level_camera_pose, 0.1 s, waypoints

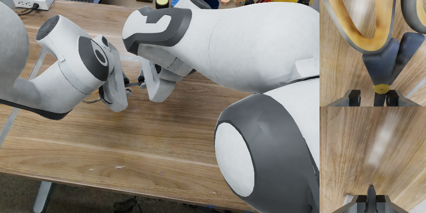R -49 667 498, -49 87 -11, 21 0 -98, 11. L -95 669 482, 49 87 9, -20 1 98, 30. Camera 794, 0 85 53, 100 0 0
R488667375451587489521500402011 L476667371549587509480501598030

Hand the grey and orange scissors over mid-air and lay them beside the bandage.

R488667374451587489521500402000 L477669372550586509481501598011
